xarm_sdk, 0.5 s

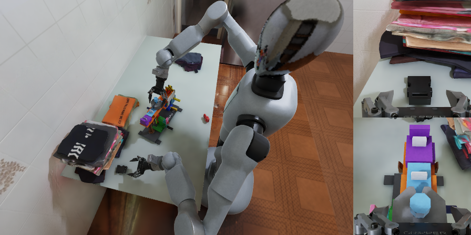R 510 -28 213, 4 53 -84, 100 -10 -1, 89. L 513 361 67, 83 27 -50, 31 -95 0, 77. Camera 134 540 1041, 21 -53 -82, -93 -38 0
right.set_servo_cartesian([510.4, -28.2, 213.4, -179.2, -32.4, 84.1])
right.set_gripper_position(741)
left.set_servo_cartesian([513.4, 360.7, 66.7, -179.9, -60.1, 17.9])
left.set_gripper_position(646)

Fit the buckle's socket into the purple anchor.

right.set_servo_cartesian([503.8, -56.7, 258.9, -179.3, -30.9, 87.4])
right.set_gripper_position(714)
left.set_servo_cartesian([558.0, 372.9, 30.4, -179.5, -59.6, 17.2])
left.set_gripper_position(601)
